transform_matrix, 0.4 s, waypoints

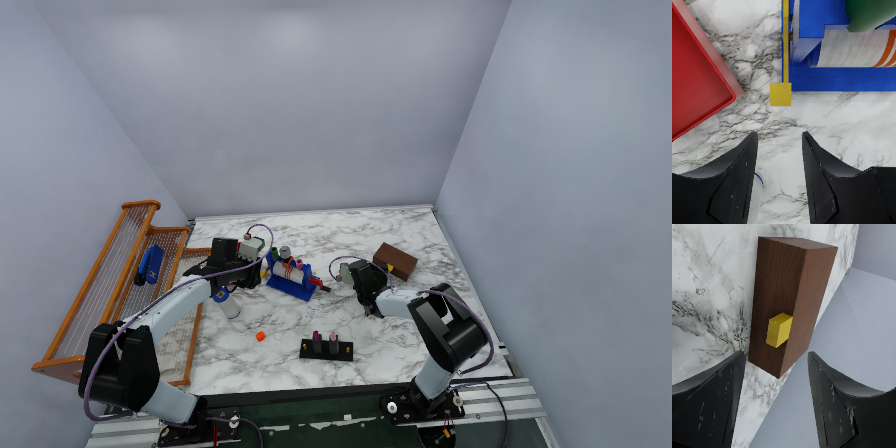R 382 -257 69, 79 -28 -54, 51 -19 84, 51. L 382 185 101, 58 -30 -76, -46 -89 0, 35. Camera -111 -68 879, 67 -4 -74, -8 -100 -2
right matrix: 0.332 0.509 0.794 0.382 0.943 -0.185 -0.276 -0.257 0.007 0.841 -0.541 0.069; gripper: 0.051
left matrix: 0.675 -0.456 0.581 0.382 -0.347 -0.890 -0.296 0.185 0.652 -0.002 -0.759 0.101; gripper: 0.035

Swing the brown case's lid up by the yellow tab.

right matrix: 0.345 0.484 0.804 0.385 0.939 -0.182 -0.293 -0.259 0.005 0.856 -0.517 0.069; gripper: 0.050
left matrix: 0.675 -0.456 0.580 0.382 -0.347 -0.890 -0.296 0.185 0.651 -0.001 -0.759 0.100; gripper: 0.034
